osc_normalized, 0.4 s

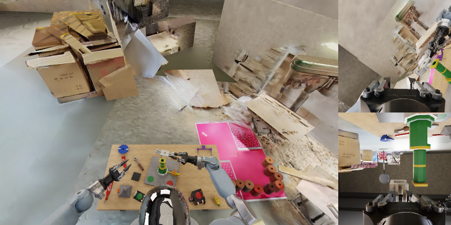R 538 -44 567, 24 97 -1, -97 24 2, 21. L 417 221 695, 74 -67 -8, -44 -40 -80, 35. Camera -59 1 1676, 68 -3 -74, -1 -100 2

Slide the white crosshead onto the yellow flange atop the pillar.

[-0.041, 0.029, -0.017, -0.001, -0.016, 0.011, 0.94, 0.002, -0.002, 0.000, 0.000, 0.000, 0.000, 0.32]
